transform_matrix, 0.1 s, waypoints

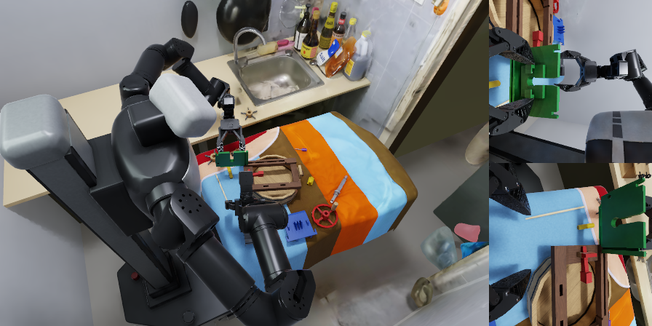R 251 -39 79, 19 55 -81, 94 -35 -2, 92. L 272 137 141, -32 -91 -26, -94 33 0, 60. Camera 32 -555 1146, 23 53 -82, 92 -40 0
right matrix: 0.289 0.938 0.191 0.251 0.757 -0.346 0.554 -0.039 0.586 -0.016 -0.810 0.079; gripper: 0.092
left matrix: -0.085 -0.942 -0.324 0.272 -0.246 0.335 -0.910 0.137 0.966 0.002 -0.260 0.141; gripper: 0.060

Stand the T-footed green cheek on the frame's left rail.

right matrix: 0.291 0.938 0.189 0.251 0.756 -0.346 0.555 -0.039 0.586 -0.019 -0.810 0.079
left matrix: -0.084 -0.942 -0.326 0.275 -0.243 0.336 -0.910 0.136 0.966 0.003 -0.257 0.142; gripper: 0.019
